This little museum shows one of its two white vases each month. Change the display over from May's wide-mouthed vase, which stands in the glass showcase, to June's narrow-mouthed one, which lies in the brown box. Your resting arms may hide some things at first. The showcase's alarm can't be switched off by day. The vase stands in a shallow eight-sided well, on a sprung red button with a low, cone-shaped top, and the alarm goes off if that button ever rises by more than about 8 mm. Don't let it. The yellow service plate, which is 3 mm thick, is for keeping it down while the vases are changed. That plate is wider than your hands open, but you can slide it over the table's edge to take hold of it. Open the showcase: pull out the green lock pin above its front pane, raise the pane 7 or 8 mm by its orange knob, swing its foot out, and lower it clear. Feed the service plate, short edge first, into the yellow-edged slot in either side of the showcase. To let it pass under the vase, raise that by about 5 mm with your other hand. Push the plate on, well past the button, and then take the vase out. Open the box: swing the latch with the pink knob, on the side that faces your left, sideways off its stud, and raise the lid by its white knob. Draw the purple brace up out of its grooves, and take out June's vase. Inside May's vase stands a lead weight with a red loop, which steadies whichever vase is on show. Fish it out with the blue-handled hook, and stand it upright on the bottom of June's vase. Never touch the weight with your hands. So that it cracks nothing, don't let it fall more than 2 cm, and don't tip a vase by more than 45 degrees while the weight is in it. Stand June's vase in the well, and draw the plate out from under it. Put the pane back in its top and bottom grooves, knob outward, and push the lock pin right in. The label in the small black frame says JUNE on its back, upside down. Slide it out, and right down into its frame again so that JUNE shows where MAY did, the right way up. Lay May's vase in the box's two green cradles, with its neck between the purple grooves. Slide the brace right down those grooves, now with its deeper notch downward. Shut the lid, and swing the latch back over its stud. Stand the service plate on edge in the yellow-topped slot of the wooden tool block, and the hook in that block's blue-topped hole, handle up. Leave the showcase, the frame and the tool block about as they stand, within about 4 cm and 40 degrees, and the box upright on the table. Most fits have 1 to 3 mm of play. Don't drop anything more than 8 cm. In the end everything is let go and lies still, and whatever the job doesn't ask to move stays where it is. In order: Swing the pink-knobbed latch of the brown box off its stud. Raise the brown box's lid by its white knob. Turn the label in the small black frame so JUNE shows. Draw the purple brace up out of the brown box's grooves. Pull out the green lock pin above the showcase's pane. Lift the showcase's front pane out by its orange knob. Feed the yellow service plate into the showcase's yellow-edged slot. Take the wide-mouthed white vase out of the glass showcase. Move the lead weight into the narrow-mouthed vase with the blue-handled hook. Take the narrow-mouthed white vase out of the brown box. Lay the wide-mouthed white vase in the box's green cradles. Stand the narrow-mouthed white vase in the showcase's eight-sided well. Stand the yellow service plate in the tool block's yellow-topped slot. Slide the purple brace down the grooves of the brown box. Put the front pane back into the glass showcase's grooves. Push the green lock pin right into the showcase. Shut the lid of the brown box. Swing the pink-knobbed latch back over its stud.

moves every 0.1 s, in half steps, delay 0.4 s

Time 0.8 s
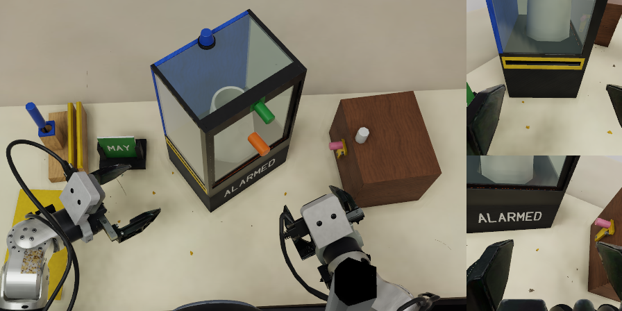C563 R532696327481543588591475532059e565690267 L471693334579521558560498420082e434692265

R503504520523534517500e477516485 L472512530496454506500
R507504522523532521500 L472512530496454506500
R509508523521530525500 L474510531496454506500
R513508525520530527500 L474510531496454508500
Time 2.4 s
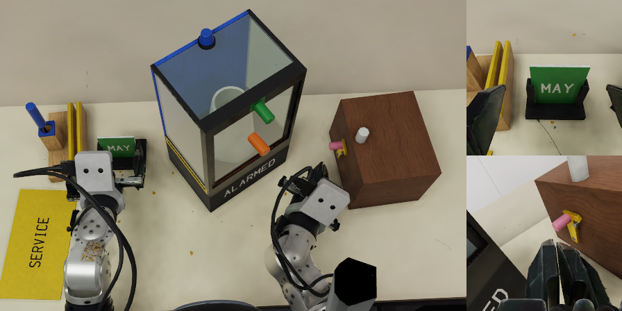C563 R537705347541522589582534454002e541701267 L455700354498533594600501502082e454700272

R489510543
R484512541
R472488504502494498500
R464464470502494494500
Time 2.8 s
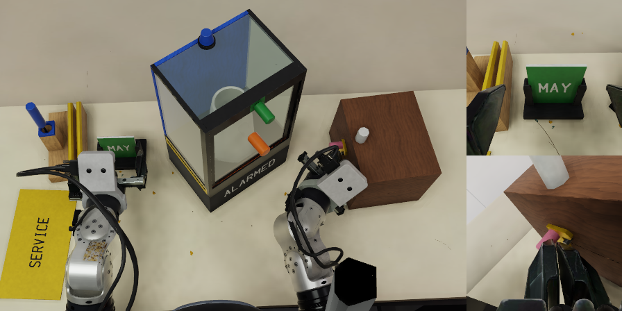C563 R543708356547529583570545445002e538700274 L456700354498533594600502502082e454700272

R462450462504492494500
R456448461503484484500
R455452455498476474500
R455448451496472468500
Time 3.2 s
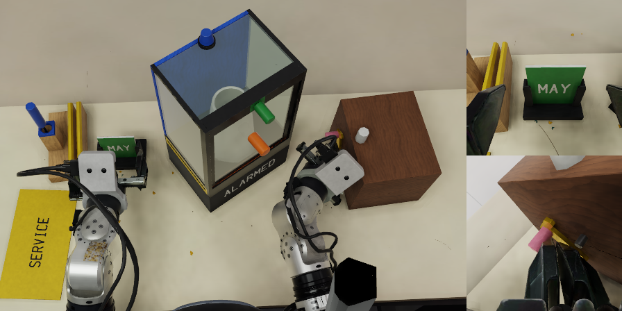C563 R542711360548531582569546443001e536698278 L456700354498533594600502501082e454700272

R457442453498470466500
R472438460498472466500
R484436465498472466500
R507440482496474468538
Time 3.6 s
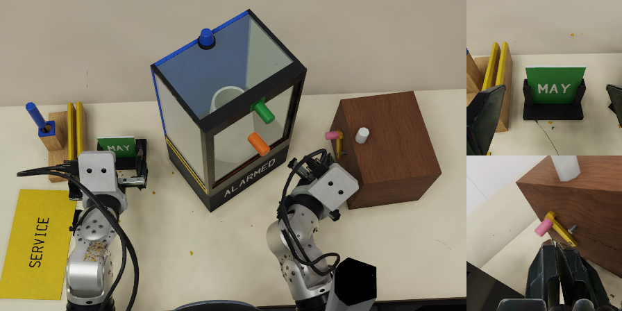C563 R538705350545529585577537447001e540700272 L456700354498533594600502501082e454700272

R526450496496476472538
R526464504497482480525
R521480511499484488507
R519492515498488492500
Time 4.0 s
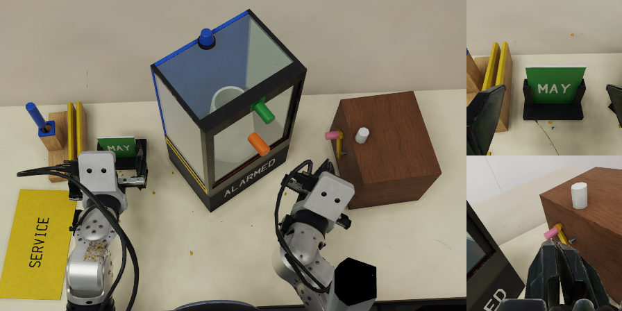C563 R538696343537522590590517459008e547699270 L456700354498533594600502501082e454700272

R521500517496490492500
R519504515496492494500
R515504511498492494500
R514502509498494496500
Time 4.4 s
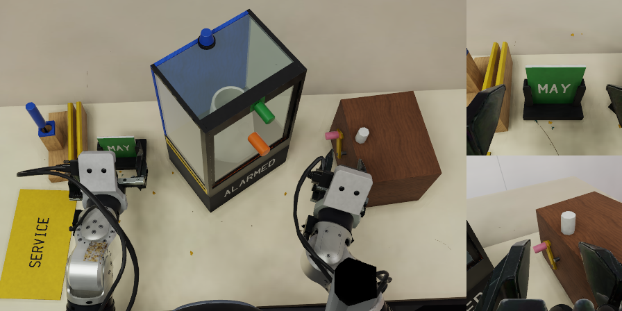C563 R545691343531521593595505468039e555696270 L456700354498533594600502501082e454700272

R511498511500496496500
R511498511500496496500
R511496511500494496500
R510494509
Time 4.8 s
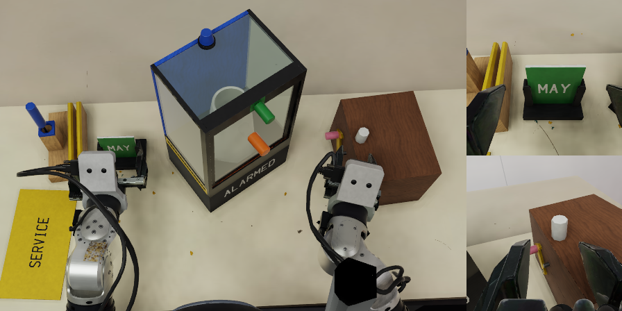C563 R548693345527522594596501472039e559694270 L456700354498533594600502501082e454700272

R504496504
R500496502
R500494502
R500494502
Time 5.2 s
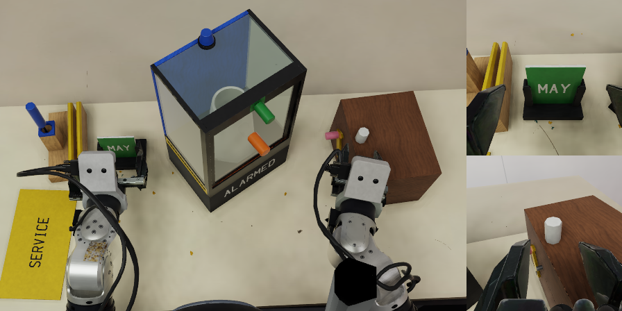C563 R551693347525523594597498475039e561693270 L456700354498533594600502501082e454700272

R500494502
R498494500
R498496500
R498496500
R498496500
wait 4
